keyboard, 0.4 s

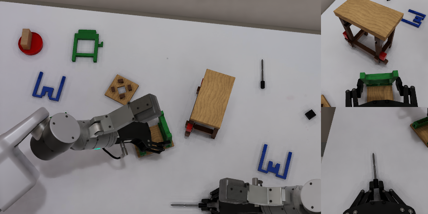R 102 978 118, -76 65 3, 5 0 100, 9. L -1 923 278, 72 65 25, 32 1 -95, 61. Camera 993, 0 94 34, 100 0 0

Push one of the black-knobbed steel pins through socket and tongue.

R> a14 r11 w12 e22 j1 x9 L> x41
